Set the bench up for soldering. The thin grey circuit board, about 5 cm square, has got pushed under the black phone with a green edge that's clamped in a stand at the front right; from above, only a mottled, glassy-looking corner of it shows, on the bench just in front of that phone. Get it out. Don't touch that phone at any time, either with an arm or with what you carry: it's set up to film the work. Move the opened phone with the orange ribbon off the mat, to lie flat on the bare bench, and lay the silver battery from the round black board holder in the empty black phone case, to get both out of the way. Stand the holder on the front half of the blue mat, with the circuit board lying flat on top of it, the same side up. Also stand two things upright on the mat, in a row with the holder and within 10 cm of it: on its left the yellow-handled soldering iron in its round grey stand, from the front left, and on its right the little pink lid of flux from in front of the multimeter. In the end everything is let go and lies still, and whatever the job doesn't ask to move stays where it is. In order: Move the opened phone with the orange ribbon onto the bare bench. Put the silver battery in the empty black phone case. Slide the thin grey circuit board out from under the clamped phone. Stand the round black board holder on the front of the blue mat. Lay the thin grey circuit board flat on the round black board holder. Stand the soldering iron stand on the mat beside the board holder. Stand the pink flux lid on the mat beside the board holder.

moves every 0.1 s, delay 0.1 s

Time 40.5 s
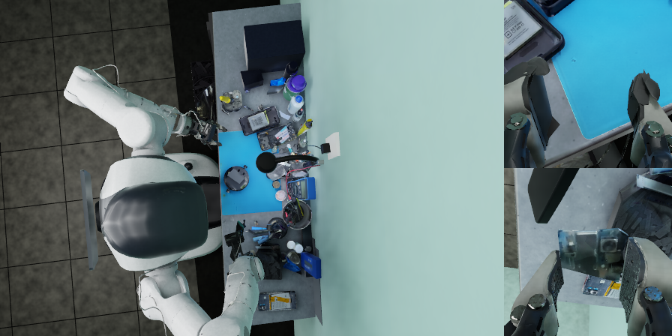C586 R499843190501600501595499530044e485708160 L473861312588543480467524409055e366776336

R501489534500503500500e503500508 L485501536499498496505
R499491535501503500500 L485501535500498496500
R498492535 L485501535500498497500
R498493535500501500500 L485500535499498497500
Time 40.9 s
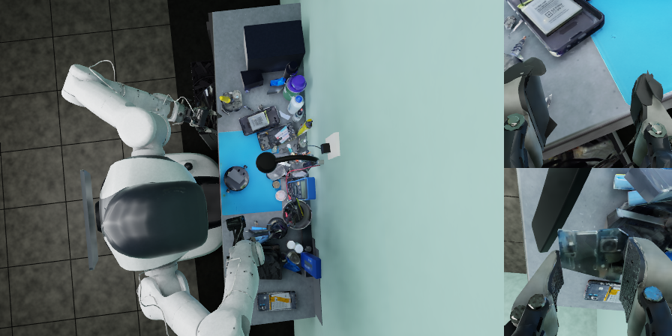C586 R499838204502600501597498524044e486707165 L468861326592536481472524407059e366774336

R497494535500502500500 L486500536499498497500
R497497535e510507515 L487500535500497497500
R496499535500501500500e512510515 L488499535500497496500
R494503535 L500496530498497493500
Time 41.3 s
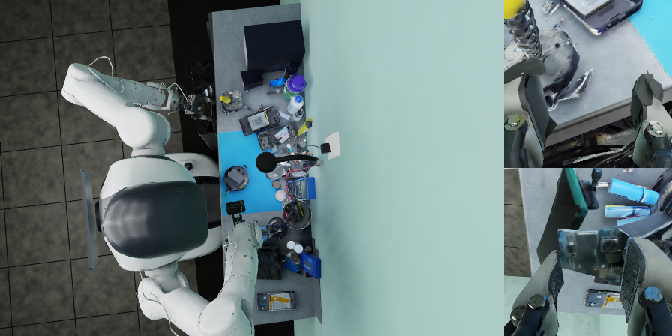C586 R498836218502600500598498521044e488708173 L463860339594530484476524406059e366774337

R494505534501501500500 L511493527497496490500
R494508533 L519493518498496491500
R494510532500501501500 L521497511498496493500
R494513531e515521522 L518499504498498496500
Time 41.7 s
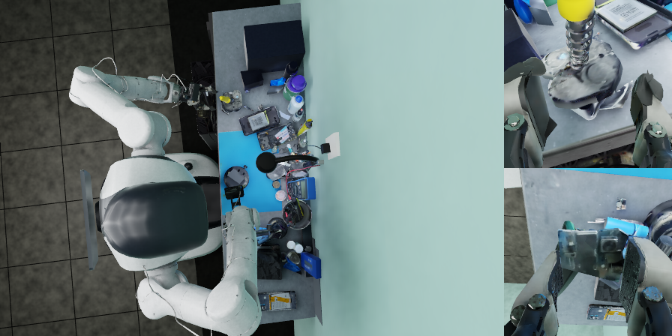C586 R496838231502600501598498519044e492713182 L467857349598518488484523404059e368779337

R494515531e515524521 L514501501
R492518532500501501500 L507502500
R492519531 L502501499
R492520530500501501500
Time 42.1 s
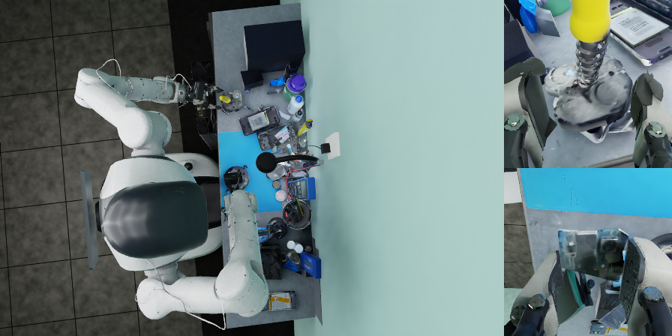C586 R495843242502600501598498517044e496720190 L472857350598515489486523404059e370783337

R493520530e511530519
R493520530500501501500e512534516
R491520532501502501500
R491518530
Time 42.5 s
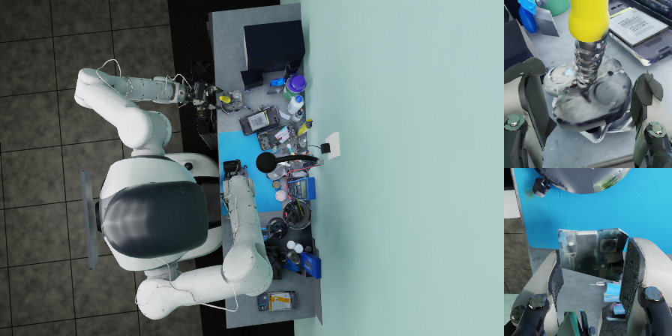C586 R493852255502600500599498515044e500732200 L472857349598515489486522404059e370783337

R493515524e506530512
R495512519500501501500e508530505
R494511517
R496509514
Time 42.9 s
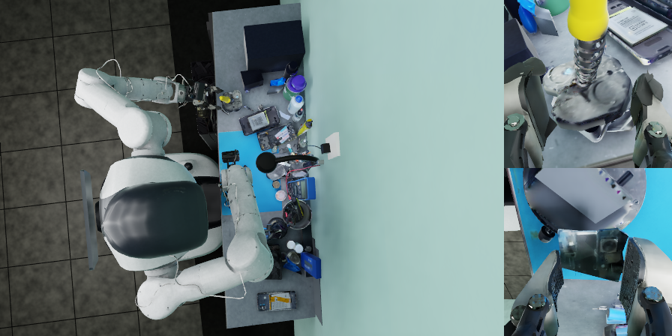C586 R491858264502600501599498514044e501742205 L472857349598515489486522404059e370783337

R496507511
R497505508e505520498
R498505506500501500500e507522494
R496503505
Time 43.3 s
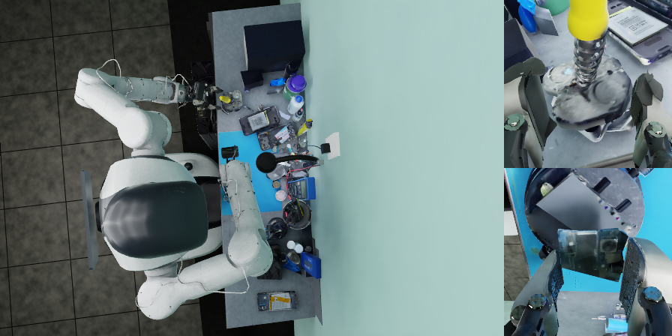C586 R490860268503600500599497514044e502747207 L472857349598515489486522404059e370783337

R497502504
R499503505
R499504506e503517498
R498504505e504519496
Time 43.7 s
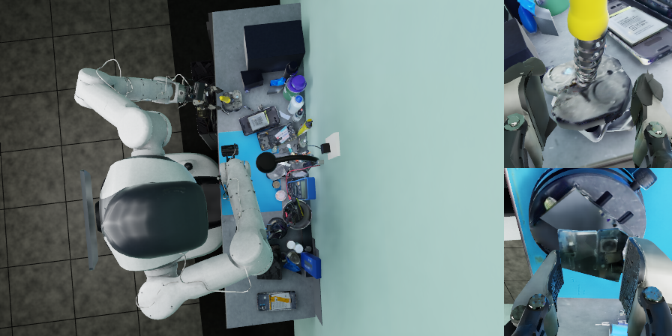C586 R490861270503600501599497513044e502751207 L472857349598515489486522404059e370783337

R497503504
R498501501
hold
hold
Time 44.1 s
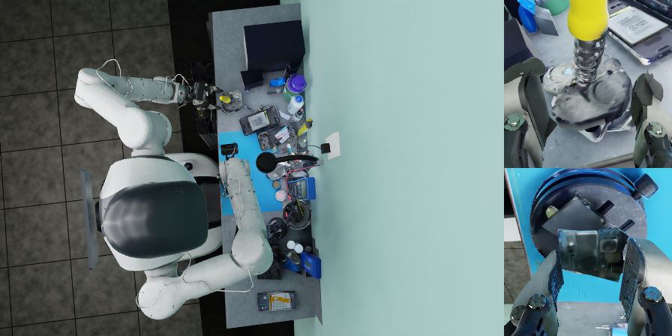C586 R489862271502600501599498513044e503755206 L472857349598515489486522404059e370783337

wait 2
R500506500 L506501499
R501511500 L512501499500501500500
R500511500 L518501499500502499500
R499509500e502516496 L520502498
R499506501e503517494 L517501498500502500500
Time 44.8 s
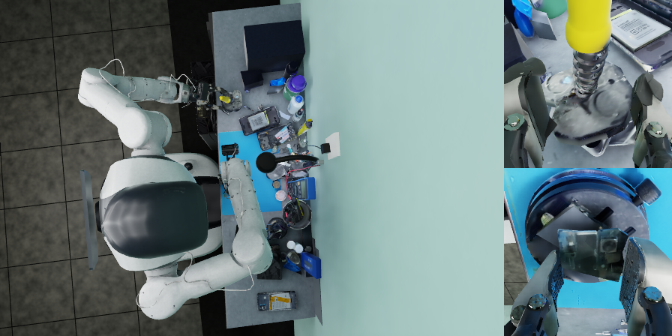C586 R489866271502600501599497513044e503758206 L477858349598515488484522404059e372785338

R498504501 L513500498
R499501501500500500520 L509500500
R500500500500500500520 L507501499
R500500500500500500513e502508495 L505500499
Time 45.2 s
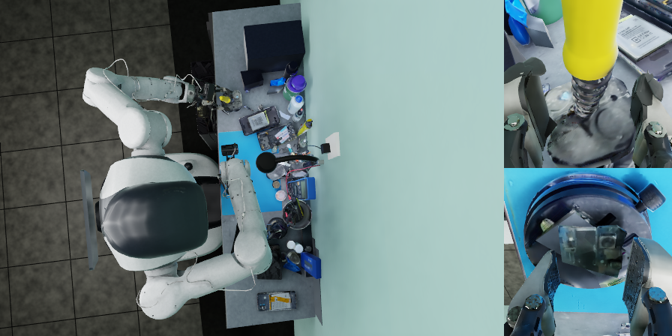C586 R489867271502600501599498513055e504761205 L482858349598516486483523404059e374788339

Re502510494 L503500499
R499492499
R502482498
R511484493 L500499500500501500460
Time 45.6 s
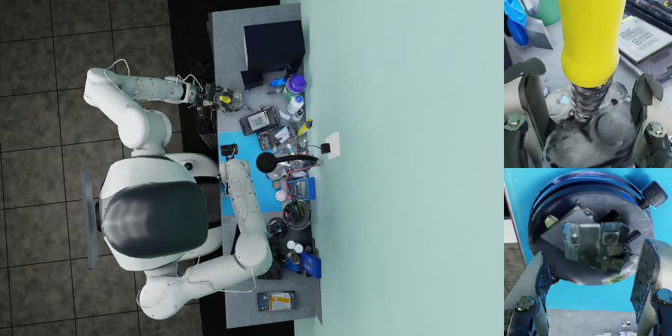C586 R489865271501600501599498513062e505762203 L483859348598516486483523404059e375788339

R517491487500501499500 L500499500500501500460
R523498479e508503474 L501499501500500499460
R527502476500501498500e508505471 L500500501500500499472
R526505475 L500492500500500500474
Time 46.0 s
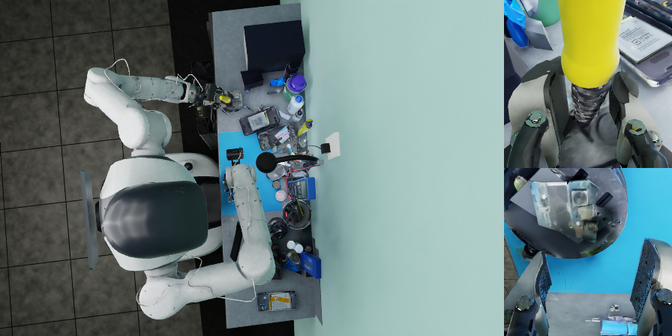C586 R496862265503600501599497512062e507760196 L483858348598515485482523404027e375788339

R526505474500501499500 L500485500500500500474
R529505475500502498500 L501480500500500499474
R530505477499502497500 L502480500
R529507481499502497500 L502487499
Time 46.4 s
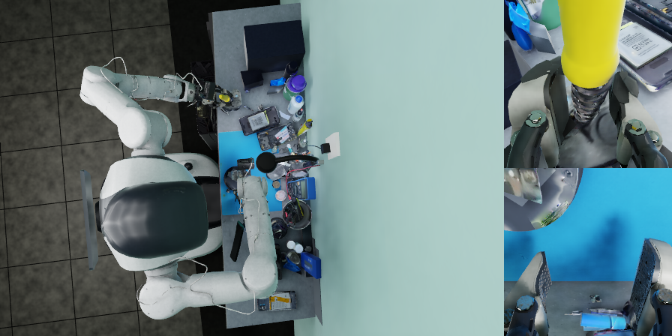C586 R506864256504600501599496510062e509760187 L482854348598517486483522404027e373785339

R527507486500502497500e501508486 L502493500
R521506489e501509489 L502496500
R515507492500502499500 L502496500
R514506495 L502496500
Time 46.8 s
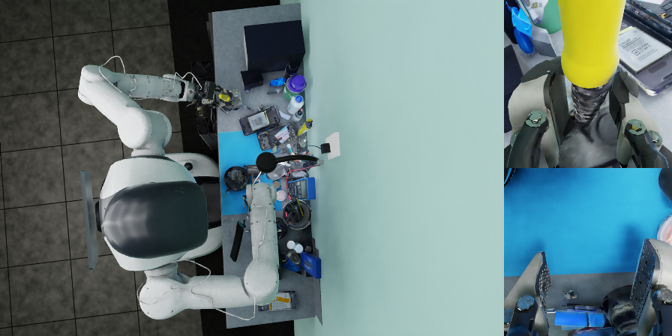C586 R516866251507600501599493508062e510761183 L482853348598517486482522404027e372783339

R512506495499501498500 L502496500
R510505496 L502496500
R507504496 L501498500
R504503497
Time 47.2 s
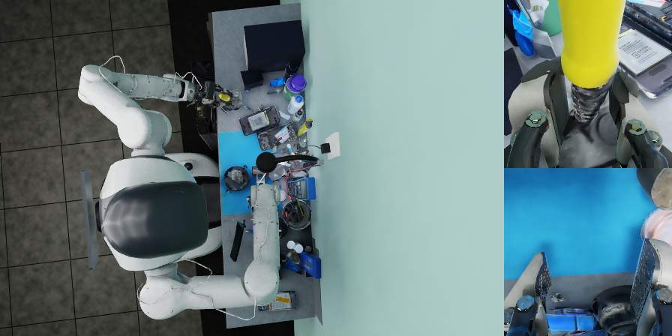C586 R520868250508600501599492506062e510762182 L482852348598516486482522404027e372783340

R504503498500501499500
R506504497
R507504496
R507504496
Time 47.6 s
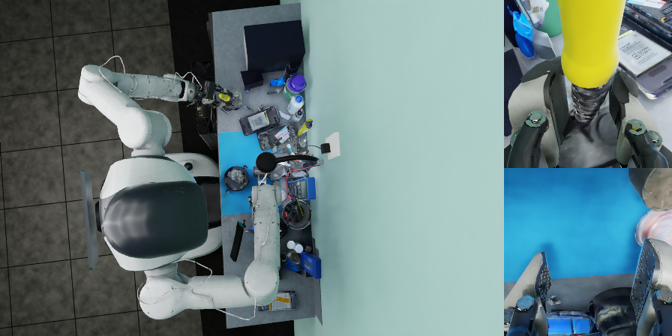C586 R521869250509600501599491505062e510762182 L483852348598516486482523404027e372783340

R505503497
R503502498
R501502498
R501501498
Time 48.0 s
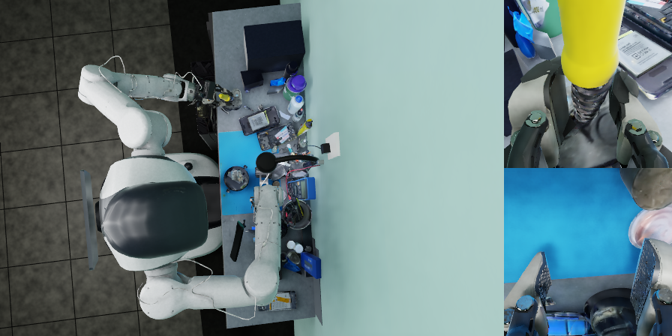C586 R523869249509600501599491505062e510763182 L483852348598516486482523404027e372783340

R501501498
R501501498
hold
hold
hold
